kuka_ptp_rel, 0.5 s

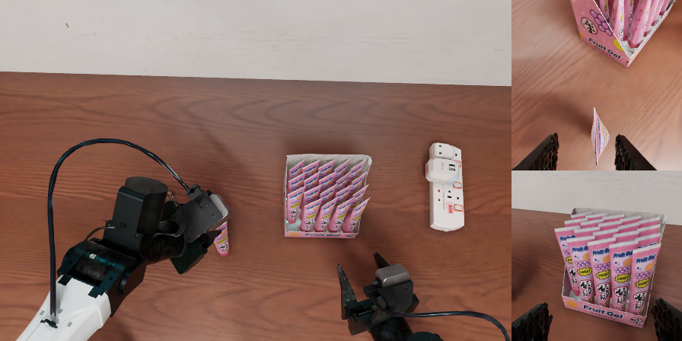R joints 21 18 8 -2 1 0, 244 -165 188, 92 32 -22, 33 -95 1, 65. L joints -19 73 51 -27 21 28, 310 89 178, 45 -53 -72, -80 -60 -6, 33. Camera 75 -4 878, 44 2 -90, 4 -100 0

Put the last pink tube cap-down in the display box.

R: PTP_REL {A1 0.04, A2 0.09, A3 -0.07, A4 0.16, A5 0.06, A6 0.03}
R: GRIP(65.2)
L: PTP_REL {A1 -1.39, A2 5.20, A3 -0.12, A4 1.51, A5 0.16, A6 0.13}
L: GRIP(33.8)
